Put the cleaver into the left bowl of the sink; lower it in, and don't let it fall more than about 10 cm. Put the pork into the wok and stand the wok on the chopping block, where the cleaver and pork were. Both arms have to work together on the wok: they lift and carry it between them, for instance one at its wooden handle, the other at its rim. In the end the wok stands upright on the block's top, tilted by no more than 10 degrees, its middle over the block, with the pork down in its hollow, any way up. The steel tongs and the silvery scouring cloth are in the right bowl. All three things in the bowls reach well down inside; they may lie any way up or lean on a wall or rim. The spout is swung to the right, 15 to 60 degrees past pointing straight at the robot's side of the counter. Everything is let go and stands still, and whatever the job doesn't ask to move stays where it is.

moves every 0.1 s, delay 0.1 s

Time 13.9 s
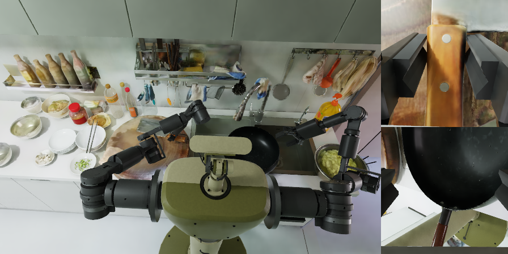C551 R607748425436576512575565490079e660730366 L470772453462591519541498591032e442715407

L538500491501531497490
L539501493502531497490e499518492
L538502493502531497490e500519491
L539502492502531497490
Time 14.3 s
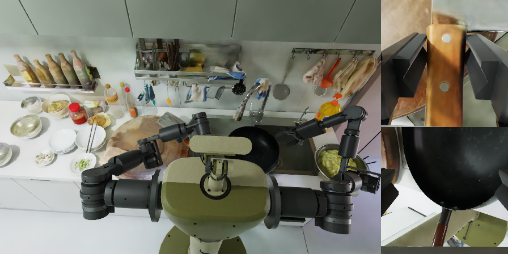C551 R607748425436576512575565490079e660730366 L483773449476591533574495567032e441720405

L539502492501531497490
L538512495500528496490
L537522498500525494490e493525488
L533534502498519493490e493531483
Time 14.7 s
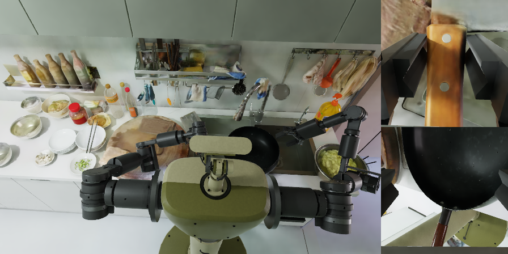C551 R607748425436576512575565490079e660730366 L499776446498591540595490528032e438726403

L529542505497514492490
L526546506497511492490
L525548505497510493490e497524481
L522548505497508494490e505524478
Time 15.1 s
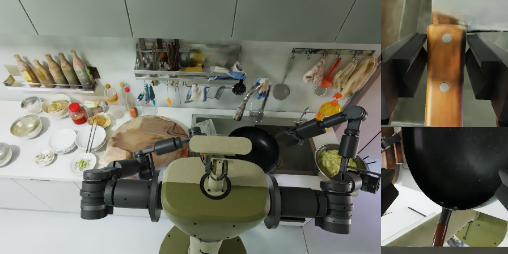C551 R607748425436576512575565490079e660730366 L513796448517592535598479506032e435737396

L520549504497506495490
L516549505499503497490
L514547505500501499490e515510484
L513548504e520507484
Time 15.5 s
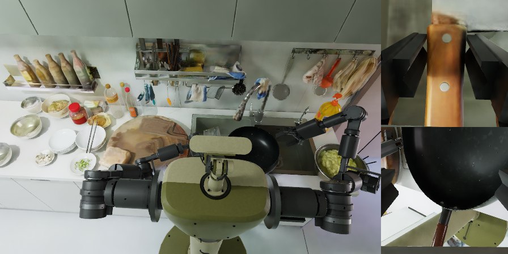C551 R607748425436576512575565490079e660730366 L519817451523592531597475501032e438742390

L514548503
L509538503
L508525503
L504512501
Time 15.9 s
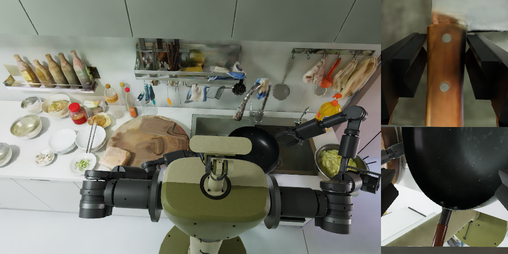C551 R607748425436576512575565490079e660730366 L523834451523592531597475501032e444743386

L503502500
hold
hold
hold
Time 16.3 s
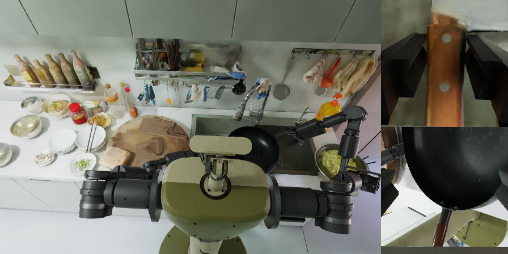C551 R607748425436576512575565490079e660730366 L523835451523592531597475501032e445742386

hold
L501498501500501499524
L501497501500501499524
L497488498500500500523
L494479495500500501508
L488460489
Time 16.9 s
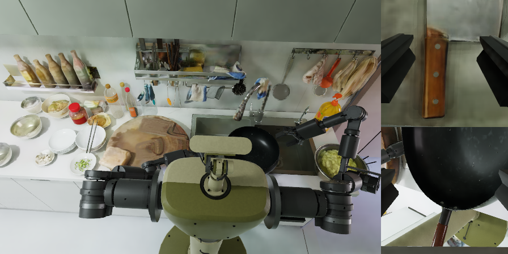C551 R607748425436576512575565490079e660730366 L524828452525592532597474500054e443744386

L484444485e483512495
R498499505504496499500 L484438484498500498500e487508497
R496498510509493499500 L488437483497500496500
R493495519517487498500 L494437484495501493500
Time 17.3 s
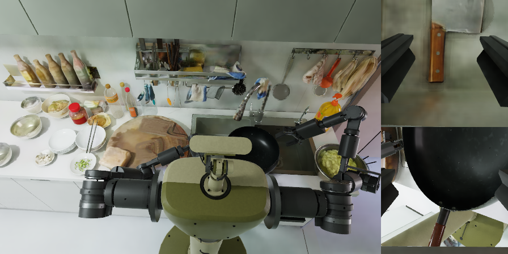C551 R607747426436576512576565496079e660730366 L519806445527592530596472500054e438746386

R491493527524482496500 L500436485493501491500
R490491530527481496500 L503437486492501489500
R489492530527481496500 L505437485491502488500e490480523
R488496531527481496495 L508440480490502487500e488479523
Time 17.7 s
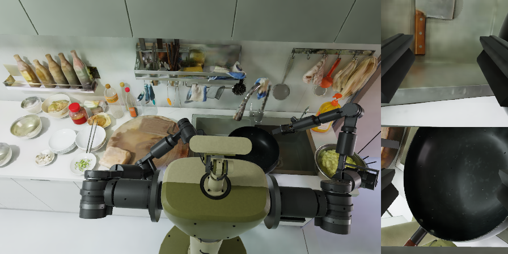C551 R603744439435573524574551544079e657729369 L519776438542589518590457503054e436742391

R488500532527480496495 L511442477491502486500
R488507533526481496488 L520458465489502485500
R488511533525482497492 L528473456488503484500e495507496
R488516533524482497486 L533487449489503484507e490516489
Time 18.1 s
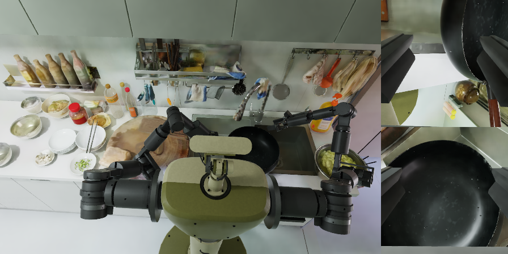C551 R598746453432565532557520580065e654731371 L527757424561579502579439509054e435740393

R487519533524482497491 L533497448490502486507
R487519533524482497484 L534501446489502486509
R488518532523483497491 L535500446489502485505e493526473
R491513523516488498491 L535501446489502485507e489524473
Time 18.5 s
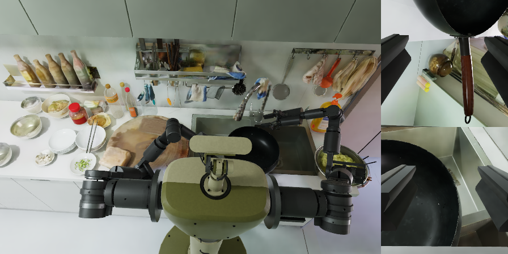C551 R593754467426557535532485593045e649732374 L541756402576564489564426518061e433750383

R493508515510493499500 L533502446489502486505
R496504507505496499500 L533501447489502486507
R499501502 L534500448490502486505
L525500461492501489505e497514471
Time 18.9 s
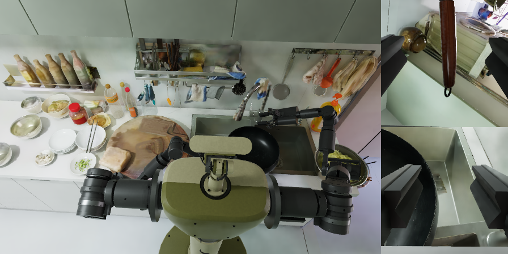C551 R592756472425555535526476594043e646731377 L555755379587544478548417529067e432759370

L516500474494501493500e494508484
L507501488497500497500
L502501496
hold
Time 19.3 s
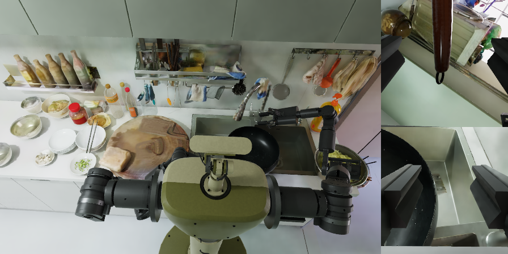C551 R592756472425555535526476594043e646731377 L559756373589537475544416533068e431762363

hold
hold
R497508501 L509505498
R494516501 L518510496500498500500
R490527501 L529517493500496500500
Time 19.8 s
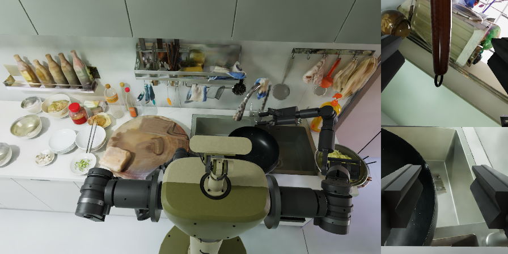C551 R591758472425555535525476594043e645733376 L562757372590537477543416533068e434762360

R487536501 L538521491500495500500
R489535502 L537518492500496500493
R493531503 L533514493500498500493
R497524503 L527511495500500500487
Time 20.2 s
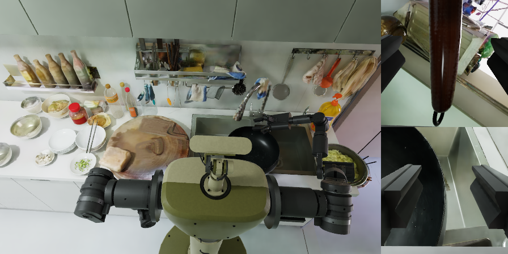C551 R587772473425555535525475594043e641736375 L577766369591537482541416536062e441762354

R499518503 L522508496500500500493
R500509502500501501460 L512504498500500500460
R500502501500501501460 L503501499500500500460
R500500500500500500469 L500500500500500500460
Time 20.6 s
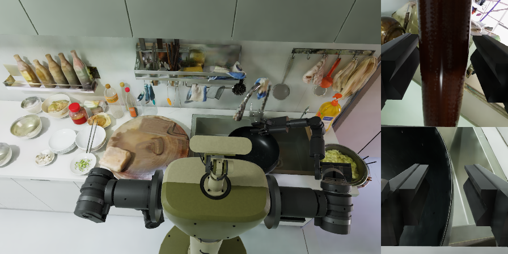C551 R587778473425556535526476594011e640738375 L583768367591537481542416535027e446760353

R500500499500500500489 L500500500500500500474
R500500500500500500490 L500500500500500500474
R500500500500500500490 L500500500500500500474
hold
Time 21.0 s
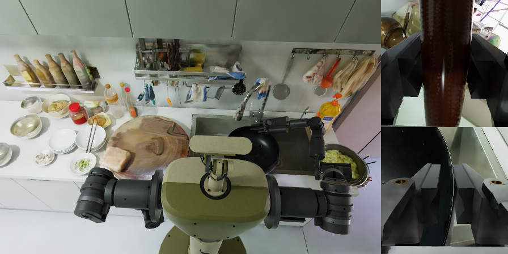C551 R587778473425556535526476594011e640738374 L583768367591537481542416535028e446760353

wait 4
R499495500 L499495499
R498489499 L498490499
R497480496500504501490 L483482497500504501490
R496473494501508502490 L468476495500508502490
R498481487501516502490 L438482497501517501490
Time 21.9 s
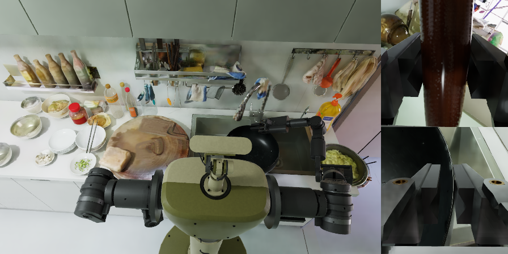C551 R585772472427555539532477592011e641742368 L576762366589539476546417532028e440760359

R500491482501524501490 L414491498500524500490
R493496479501524500490 L405493503499524501490
R485498477500522499490 L405493508499522501490
R472493484501517499490 L412490511499517500490
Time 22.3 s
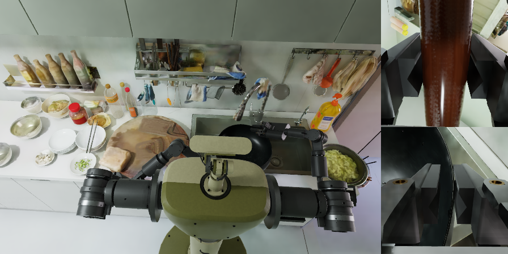C551 R583769465442555560559477578011e641753353 L542759367577540451553417516028e424757375

R460491488501512499490 L418490511499513500490e450484523
R452489493501508499490 L424489509500509500490e451486515
R448487497501505500490 L429487508500506501490
R445483501 L435484507500503500490
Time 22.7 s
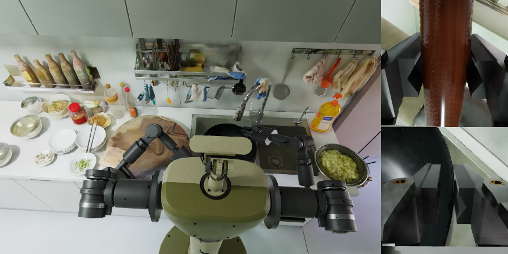C551 R567765461453555569571477566011e629759350 L508755372567540438556417507027e404751384

R444479504501501500490e466494525 L440481507
R443475507e467488530 L445479506
R444472510502499500490 L449476506500499500490
R441475511501497500490 L450479506500498500490
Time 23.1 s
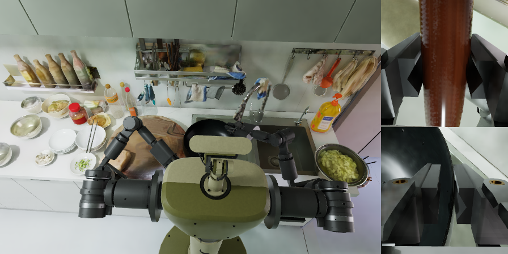C551 R540756463454555570572477565011e611756361 L481745376567539437556417507027e384745383

R439479511501496500490 L449483505500497500490
R437486511501496500490 L449490505500497500490
R436492512501497500490e467479519 L449495506500497500490
R436496513501496501490e471477519 L450499505500496500490
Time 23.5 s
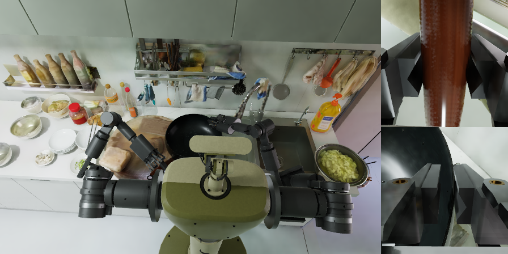C551 R515751469451555568569476568011e593748370 L459741379569540440556417509027e369739378

R437498513501496500490 L450501505499496500490
R436499512500496500490 L450502506500496500490
R435498513500496500490e470467518 L450502506500496500490
R439499512501496501490e476465519 L453503505500497500490
